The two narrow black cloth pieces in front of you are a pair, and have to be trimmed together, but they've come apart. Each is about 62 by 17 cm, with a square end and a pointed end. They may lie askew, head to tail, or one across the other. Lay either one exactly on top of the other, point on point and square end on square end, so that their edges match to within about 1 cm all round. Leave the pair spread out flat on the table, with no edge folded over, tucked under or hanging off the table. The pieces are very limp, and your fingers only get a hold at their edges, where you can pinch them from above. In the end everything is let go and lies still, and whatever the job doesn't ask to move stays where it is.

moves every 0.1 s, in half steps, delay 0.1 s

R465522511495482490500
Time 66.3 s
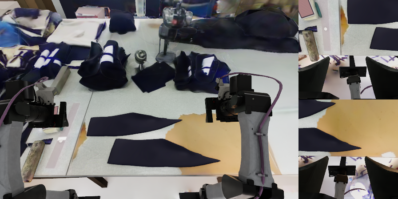C551 R572642336499588547600499503087 L396640328499586551600500502087

R431544524492464479500
R393574536487440475490
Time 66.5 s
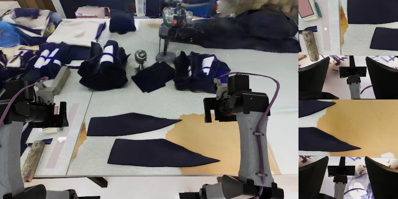C551 R566645338498588547599496512087 L396640328499586551600500502087

R384590539484426473490
R374604544482416471487
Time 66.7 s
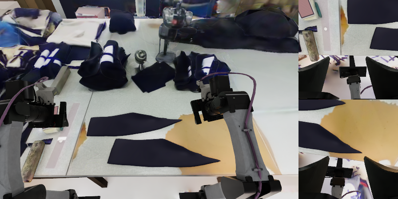C551 R555651341494590543594491532078 L396640328499586551600500502087

R365610546484408472493
R358618548484404472489
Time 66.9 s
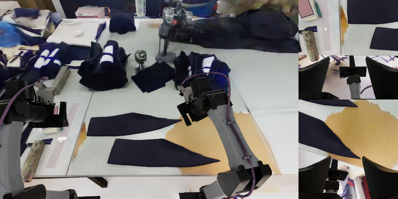C551 R542660346491593537583487554071 L396640328499586551600500502087

R358620548485402470492
R363624545487402470488
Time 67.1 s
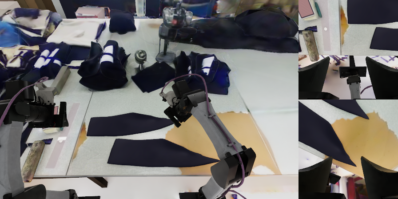C551 R530671349489595529565485574064 L396640328499586551600500502087

R365616550490404473492
R374602551494408479489
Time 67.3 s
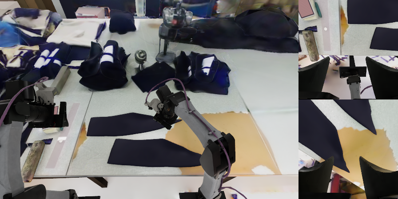C551 R518683352490598519543486589057 L396640328499586551600500502087

R380596551496414482493
R399590544495422484490
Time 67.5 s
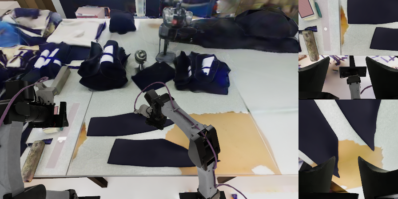C551 R508692356492599515521487597051 L396640328499586551600500502087

R412586538494428485493
R438574528494440487492
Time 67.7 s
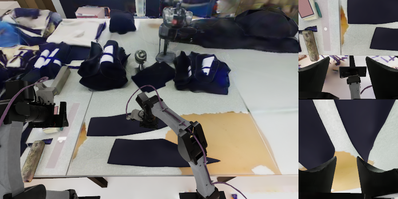C551 R500701359493599511502489599045 L396640328499586551600500502087

R453564520493448489495
R473536512496464494500
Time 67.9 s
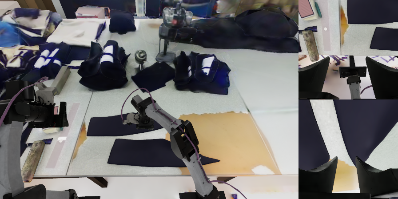C551 R496707361495600508489491599041 L396640328499586551600500502087

R483516507499478497500
R491500503500488500500
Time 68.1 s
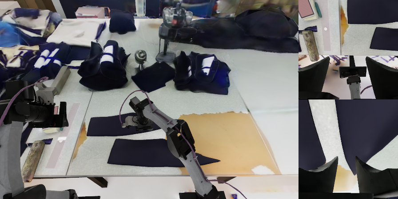C551 R496709362496600507483493598040 L396640328499586551600500502087

R491496503501492503500
R492500499500494500500
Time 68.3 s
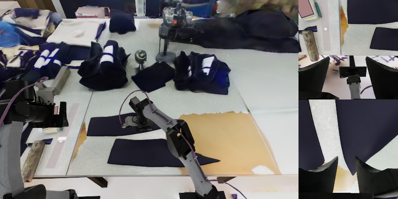C551 R495709362496600507481492598040 L396640328499586551600500502087

R492500497
R492500497
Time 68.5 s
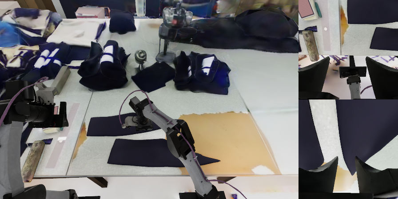C551 R495709362496600507480492598040 L396640328499586551600500502087

R494502498
R498504499
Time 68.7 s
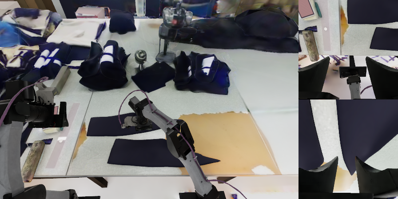C551 R494708362496600508479492597040 L396640328499586551600500502087

R500504500
hold
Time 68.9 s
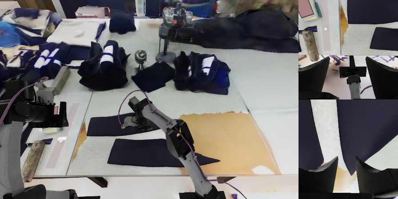C551 R494709362496600507479492597040 L396640328499586551600500502087

hold
hold
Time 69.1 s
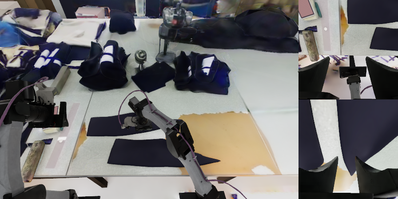C551 R494709362496600507479492597040 L396640328499586551600500502087

hold
R502522494498500499500
R503542491496500499500
R507556485494500498500
R508558484492500497500
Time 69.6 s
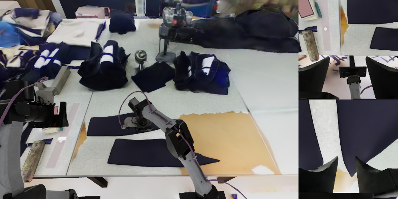C551 R495713362496600507479492597040 L396640328499586551600500502087

R504550487494500498500
R504542489
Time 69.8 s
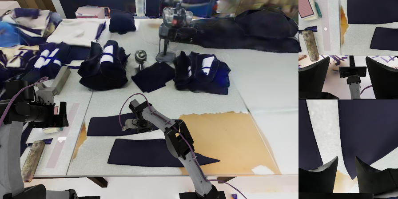C551 R495716361497600506479493598040 L396640328499586551600500502087

R504530489
R504520489
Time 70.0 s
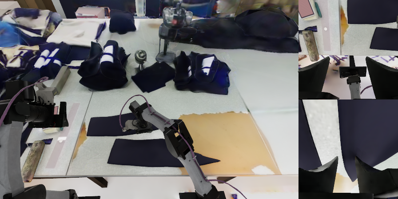C551 R495717361497600506479493598040 L396640328499586551600500502087

R503518491496500499460
R503518491496500499460
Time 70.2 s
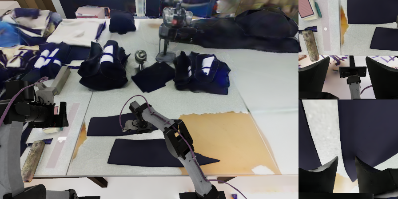C551 R495717362497600507479492597020 L396640328499586551600500502087

R503520486494500498481
R505522485494500500492
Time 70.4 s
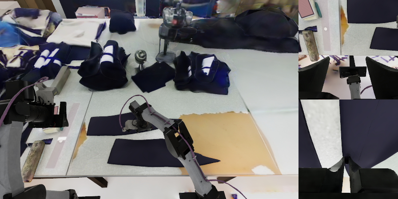C551 R495717362497600508478492597009 L396640328499586551600500502087

R504520487494500500492
R505518485494500498492
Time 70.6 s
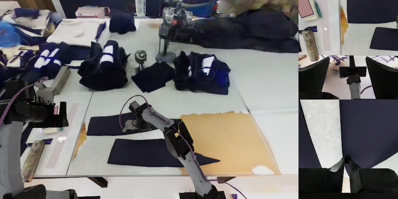C551 R495717362497600508478492597009 L396640328499586551600500502087

R504504487492500497492
R505492485492502497492
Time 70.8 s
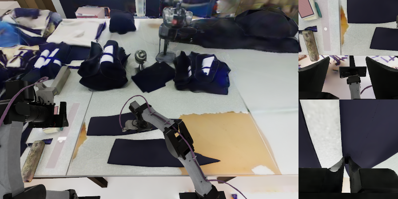C551 R495717362497600508478492597009 L396640328499586551600500502087

R501478490
R497468495
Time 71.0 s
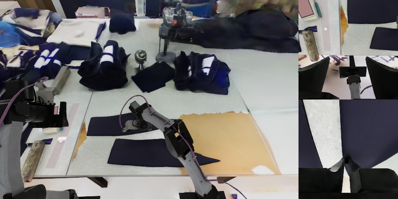C551 R496717360498600505478495598009 L396640328499586551600500502087

R494470504
R491476508505500504492
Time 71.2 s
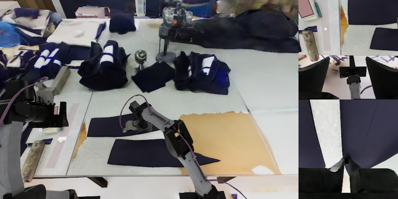C551 R496715359499600503478496598009 L396640328499586551600500502087

R493482508505500504492
R494482506
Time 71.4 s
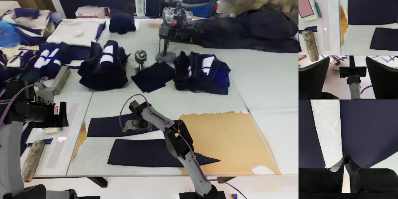C551 R496715360498600504478496598009 L396640328499586551600500502087

R494482504
R494482504
R494482506
R494482506
R494484504
R496486505
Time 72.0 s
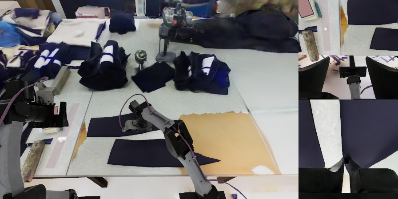C551 R495715360498600504478496598009 L396640328499586551600500502087

R497488503
R499488504
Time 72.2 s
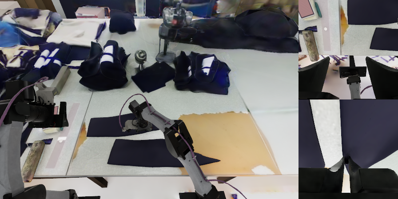C551 R495715360498600504478495597009 L396640328499586551600500502087

R499490502
R499492502
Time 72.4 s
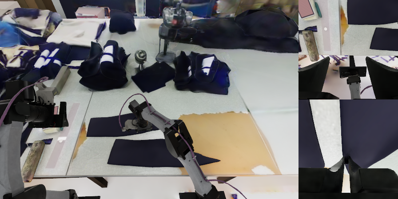C551 R495715360498600504478495597009 L396640328499586551600500502087

R499492502
R500492500
R500492500
R500492500
R503496499
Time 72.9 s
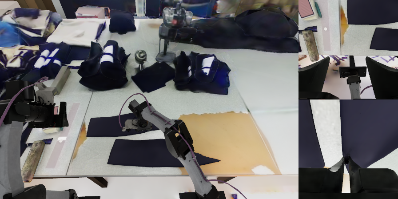C551 R495713360497600505478494597009 L396640328499586551600500502087

hold
hold
